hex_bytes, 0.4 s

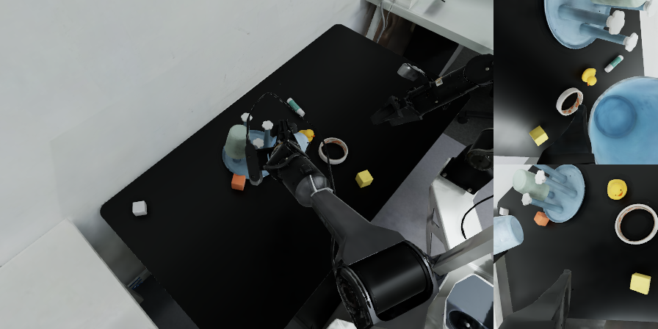R 356 661 533, -63 78 1, 71 57 40, 100. L 97 658 443, 12 75 66, -17 -64 75, 71. Camera 885, 0 86 52, 100 0 0

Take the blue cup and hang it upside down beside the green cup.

8E757D8CB96068993B0007FF95371963F7AC6B465E
